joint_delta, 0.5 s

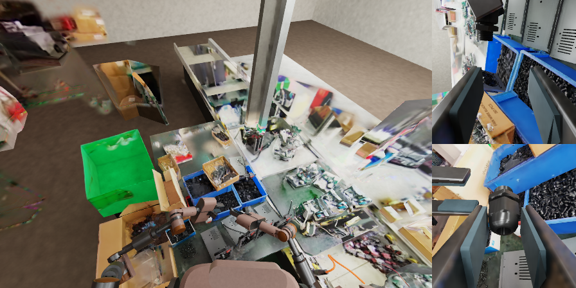R joints 112 -83 -114 -99 45 55 11, 467 -15 248, 55 74 -40, 47 -66 -58, 23. L joints -111 -71 146 -118 -24 56 76, 485 60 257, 41 -72 -56, -40 41 -82, 33. Camera -60 61 1315, 70 3 -71, 5 -100 0

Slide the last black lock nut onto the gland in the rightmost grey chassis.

R431671582445679486427490 L787467379410682445300501
